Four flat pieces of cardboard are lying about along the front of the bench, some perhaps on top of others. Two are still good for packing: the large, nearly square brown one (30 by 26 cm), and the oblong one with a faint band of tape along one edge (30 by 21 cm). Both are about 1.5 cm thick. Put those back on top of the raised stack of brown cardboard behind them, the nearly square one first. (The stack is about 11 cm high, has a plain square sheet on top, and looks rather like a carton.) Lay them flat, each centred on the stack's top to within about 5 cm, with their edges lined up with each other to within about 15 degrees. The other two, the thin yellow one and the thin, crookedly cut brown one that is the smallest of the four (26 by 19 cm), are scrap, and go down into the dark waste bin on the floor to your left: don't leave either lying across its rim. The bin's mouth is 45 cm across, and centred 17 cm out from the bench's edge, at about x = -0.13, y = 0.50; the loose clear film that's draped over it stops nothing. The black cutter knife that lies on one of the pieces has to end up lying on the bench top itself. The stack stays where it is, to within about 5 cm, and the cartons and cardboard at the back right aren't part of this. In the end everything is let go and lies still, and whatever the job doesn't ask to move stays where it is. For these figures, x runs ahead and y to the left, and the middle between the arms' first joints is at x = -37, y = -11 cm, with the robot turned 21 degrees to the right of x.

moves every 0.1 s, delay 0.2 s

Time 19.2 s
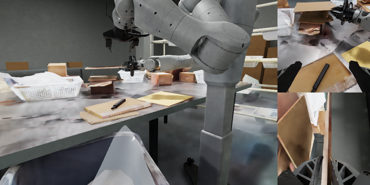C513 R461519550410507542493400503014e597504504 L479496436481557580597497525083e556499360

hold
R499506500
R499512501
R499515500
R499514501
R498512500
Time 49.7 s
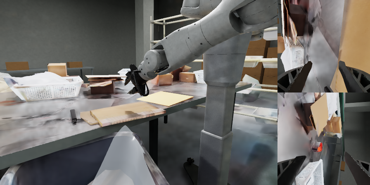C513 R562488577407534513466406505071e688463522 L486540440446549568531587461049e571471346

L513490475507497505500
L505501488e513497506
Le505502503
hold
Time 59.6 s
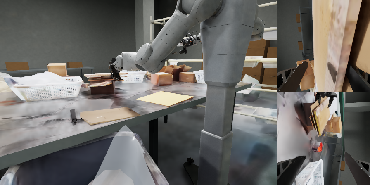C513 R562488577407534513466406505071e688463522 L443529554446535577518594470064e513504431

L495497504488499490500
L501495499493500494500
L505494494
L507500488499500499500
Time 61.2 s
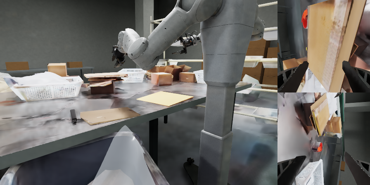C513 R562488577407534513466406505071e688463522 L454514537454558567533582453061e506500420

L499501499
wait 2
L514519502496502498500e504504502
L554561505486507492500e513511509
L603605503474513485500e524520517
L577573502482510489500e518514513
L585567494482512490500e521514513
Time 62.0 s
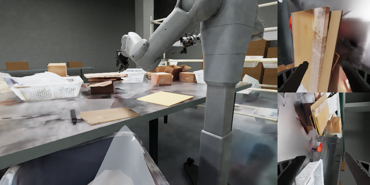C513 R562488577407534513466406505071e688463522 L468530537462570561536571440061e508502422

L597571483477514490500e524515515
L592561484480513491500e523514514
L539523494492505497500e511506506
L509505500
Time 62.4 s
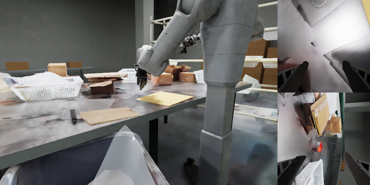C513 R562488577407534513466406505071e688463522 L504559533484590541533544416061e516508427

hold
L502501500
L502501500
hold
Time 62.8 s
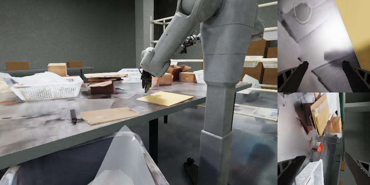C513 R562488577407534513466406505071e688463522 L509562533486591538531540414061e519509429

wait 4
L500501500
L500502500
L500503500
L500503500
L500503500e494496498
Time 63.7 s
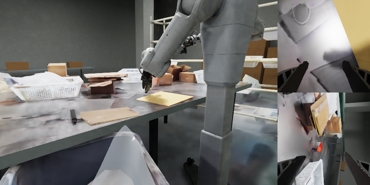C513 R562488577407534513466406505071e688463522 L510563532486592538531540414061e519509429

L500503500e493496498
L495501500
L496501501
L497501501
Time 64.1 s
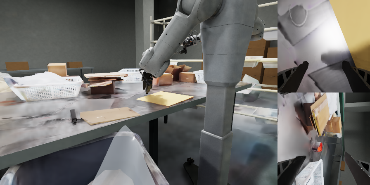C513 R562488577407534513466406505071e688463522 L511565532487592538531540414061e518509428

L498501501
L499501501
L499502500e494496498
L500502500e493496498
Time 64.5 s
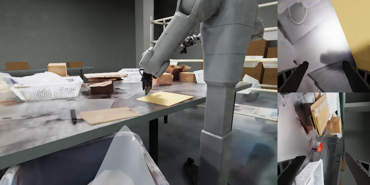C513 R562488577407534513466406505071e688463522 L510565532486592538531540414061e518509428

L496501500
L496501501
L497501500
L498502500
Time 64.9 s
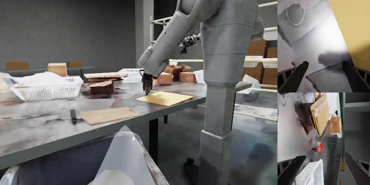C513 R562488577407534513466406505071e688463522 L511567532486592538531540414061e517508428

L498503500
L498504499
L499505498
L500500500
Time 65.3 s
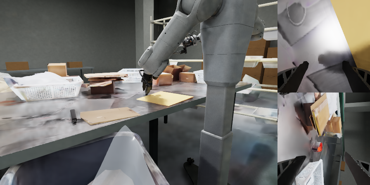C513 R562488577407534513466406505071e688463522 L510567533486591538531541414061e517508428

hold
hold
hold
L501501495
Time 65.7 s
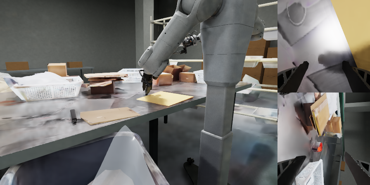C513 R562488577407534513466406505071e688463522 L510567533486591538531541414060e517508428

L503501489
L504502485
L504502484
L504503483
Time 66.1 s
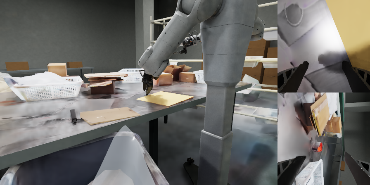C513 R562488577407534513466406505071e688463522 L511567531486591538531541414060e516508426

L504503483
L504504482
L503504483e494497484
L503504483e493496484
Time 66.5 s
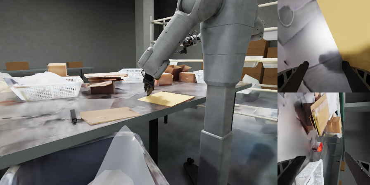C513 R562488577407534513466406505071e688463522 L513567526486591539531541414060e516509421

L504504482
L505504482
L505504481
L505503481
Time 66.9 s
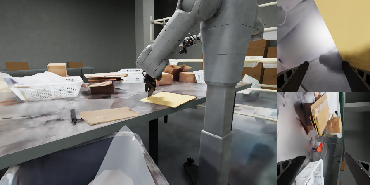C513 R562488577407534513466406505071e688463522 L515567520486591539531542414059e514508416

L505503481
L504503485
L503503486
L504503484
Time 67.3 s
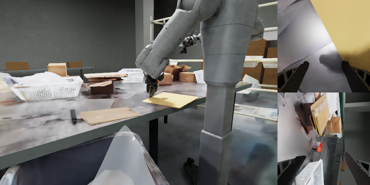C513 R562488577407534513466406505071e688463522 L517567515486591539531541414059e514508411

L505503482e494494484
L505503481e494493484
L504503481
L505503482
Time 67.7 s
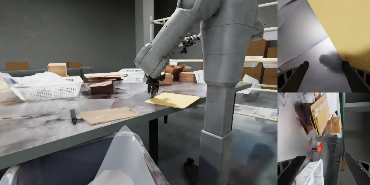C513 R562488577407534513466406505071e688463522 L519567510486591539531541414059e513507407

L504503486
L504503486
L504503483
L505503481
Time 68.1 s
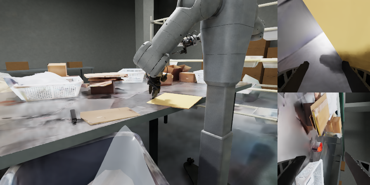C513 R562488577407534513466406505071e688463522 L520567505486591539531541414059e512505402

L505503481
L505503482
L505502482
L504502485
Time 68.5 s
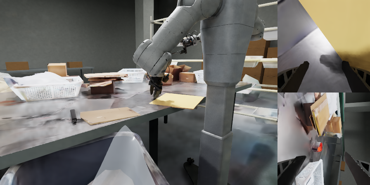C513 R562488577407534513466406505071e688463522 L522567500486591539531541414059e512504397

L502491491508500503500
L501480494516500505500
L497476480516504504490
L492477467513506503490
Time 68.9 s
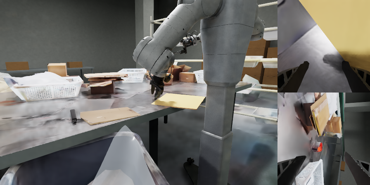C513 R562488577407534513466406505071e688463522 L523564497483587546530549418059e512500389

L487479460512507504494
L489480459512507504500
L490482458511507504500
L492482458511508504500
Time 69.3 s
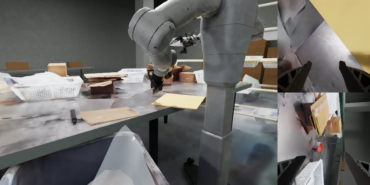C513 R562488577407534513466406505071e688463522 L520553487483572567521569431050e509481372

L498492472504507503500
L502500486499505501500e488472515
L504500497
L501497501
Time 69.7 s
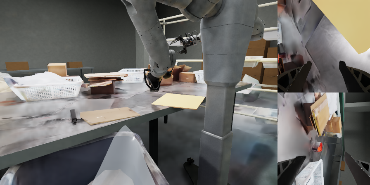C513 R562488577407534513466406505071e688463522 L517547475485563576513578438050e499452372

L501497502
L501497502
L501497502
L500498502
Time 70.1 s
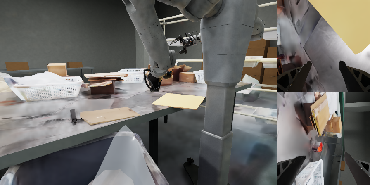C513 R562488577407534513466406505071e688463522 L517547474486564576513577437050e499451373

hold
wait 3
L500500501502500501500e502504498
L498502503506501502500e504511494
L496506501510502503500e509519488
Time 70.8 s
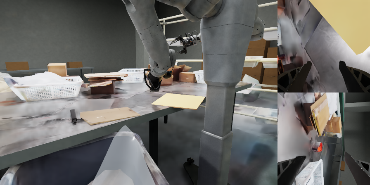C513 R562488577407534513466406505071e688463522 L517547475486563577512578438050e499452373

L498508498515503505500e514526484
L507514489516505505500e521532479
L519521477515506503500e528534475
L531524467514508502500e533533474
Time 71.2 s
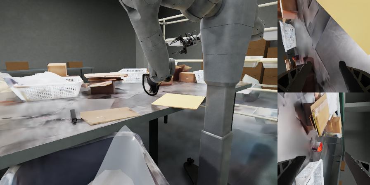C513 R562488577407534513466406505071e688463522 L517547477487547588503588453050e503459368

L544526457512509501500e537529475
L554525450510509498500e539524476
L560521449507510496500e539519479
L558517453505509495500e535514482
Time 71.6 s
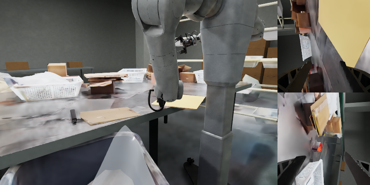C513 R562488577407534513466406505071e688463522 L532554464499526597494596474050e515471359

L547511462503506495500e528509487
L531507475501503496500e518505492
L514503488e509502497
L505502496
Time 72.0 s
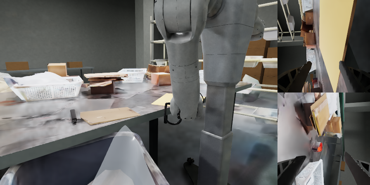C513 R562488577407534513466406505071e688463522 L552559449511518598497598482050e527476354

L502501498
L502500499
hold
hold
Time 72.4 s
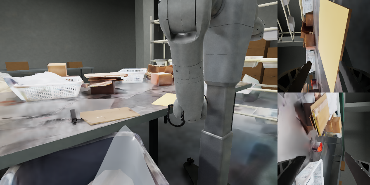C513 R562488577407534513466406505071e688463522 L554559447512518598498598482050e530477353

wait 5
L500506501503500499500
L500511503506500499500
L499515506507500500500
L499515507507500499500
L499512506505500499500
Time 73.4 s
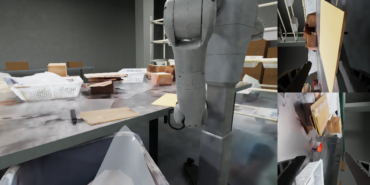C513 R562488577407534513466406505071e688463522 L555562447513512598499599488050e533481353

L499509509504499500500
L500508512504500500500
L502508514504500499500
L501508515504500500500
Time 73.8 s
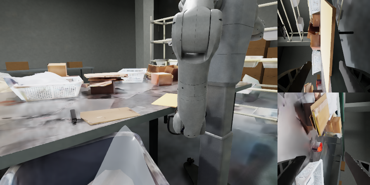C513 R562488577407534513466406505071e688463522 L555566450513505599499600495050e538489356

L501506513503500500500
L500503513
L502501514
L503500516
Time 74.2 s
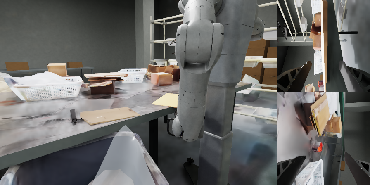C513 R562488577407534513466406505071e688463522 L555569454513501599500600499050e540495360

L503499517
L502499517
L502499517
L502498511
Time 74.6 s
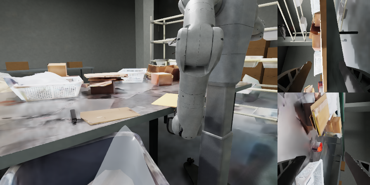C513 R562488577407534513466406505071e688463522 L556569460513501599500600499050e541497361

L501499505501500499460
L501500501500500500460
L500500501500500500464
L500500500500500500483
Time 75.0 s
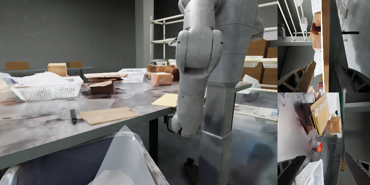C513 R562488577407534513466406505071e688463522 L556569463512500599500600500027e541498362

hold
hold
hold
hold
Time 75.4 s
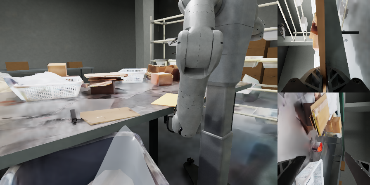C513 R562488577407534513466406505071e688463522 L556569463512500599500600500001e541498362

L492482500500498500500
L483464499500495500500
L471461497500491500500
L463468495500489500500
L459471496500488500500
L458471496500487500500
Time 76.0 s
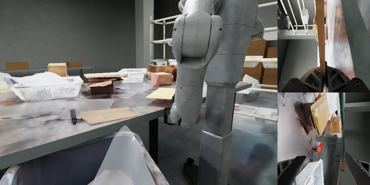C513 R562488577407534513466406505071e688463522 L547557463502500600500600500001e537490357

L459470496500487500500
L459470496499488500500
L459470497499488500500
L460470497500488500500
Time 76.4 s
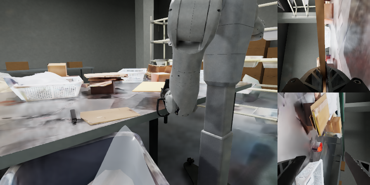C513 R562488577407534513466406505071e688463522 L529545462482500598500600500001e534480353

L478482498500493500500
L496495499
hold
hold
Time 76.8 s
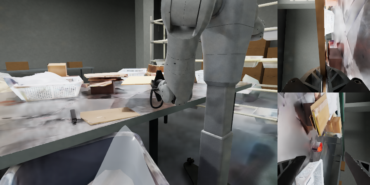C513 R562488577407534513466406505071e688463522 L516536461470500595500600500001e530473351

hold
L493499500500497500500e503501499
L472497497501488500500e512504496
L445493490501476499500e524508493
L423491476502466497500e537511491
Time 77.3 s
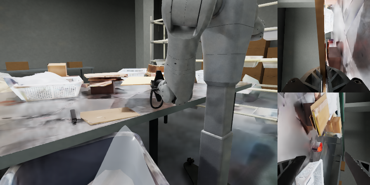C513 R562488577407534513466406505071e688463522 L513536460466500594500600500001e532473350

L410490453502457495500e547513491
L406493424502450493500e556513494
L417496396504447490500e562512498
L437501373505446488500e566509502
